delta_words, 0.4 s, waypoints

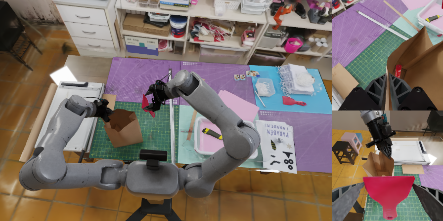R -81 834 494, -74 67 5, 8 1 100, 76. L -275 984 506, 45 82 35, 61 0 -79, 4. Camera 1337, 2 88 47, 100 -2 0

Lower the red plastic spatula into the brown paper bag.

R left 95 up 49 near 22 tipaway 1 ccw 8 tipleft 14 close 21 L right 0 tipaway 0 close 4
